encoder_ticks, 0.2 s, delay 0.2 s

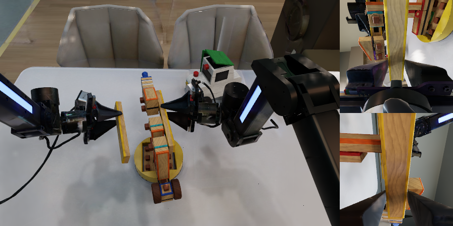R joints 8 154 75 78 -71 86, 450 -10 180, 18 98 0, 0 0 100, 31. L joints 2 141 73 14 67 -36, 460 122 157, 28 -91 -31, -8 30 -95, 31. Camera 5 27 702, 64 -7 -76, -11 -99 0
2144,3800,2906,2940,1240,3030,31,2066,3650,2879,2211,2814,1634,31

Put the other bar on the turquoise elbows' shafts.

2144,3800,2906,2940,1240,3030,0,2043,3791,2847,2953,2916,1076,0
